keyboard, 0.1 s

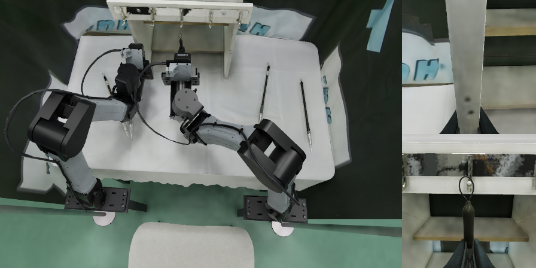R -51 591 449, 0 -18 98, 100 -1 -1, 6. L -206 737 551, 3 16 99, 100 1 -4, 12. Camera 871, 1 95 32, 100 -1 0

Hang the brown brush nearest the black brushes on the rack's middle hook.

R> r1 w3 x6 L> x6
